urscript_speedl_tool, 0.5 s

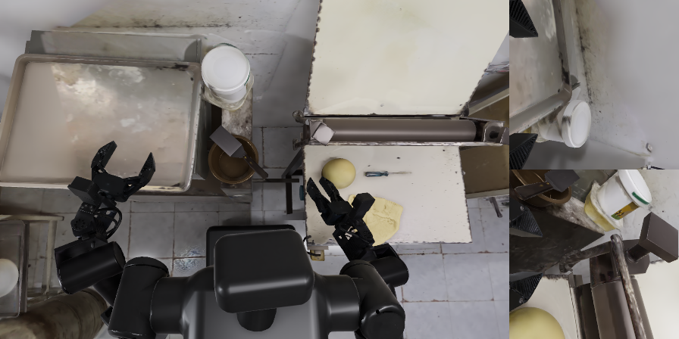R 224 937 129, -32 53 78, 92 38 12, 42. L -316 771 209, 27 28 92, 96 1 -29, 103. Camera 1068, 2 98 18, 100 -2 0

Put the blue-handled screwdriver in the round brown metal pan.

speedl(in_tool([0.044, 0.117, -0.045, -0.47, -0.07, 0.52]), a=5) # right
rq_move(150) # right
speedl(in_tool([0.000, 0.000, 0.000, 0.00, 0.00, 0.00]), a=5) # left
rq_move(0) # left
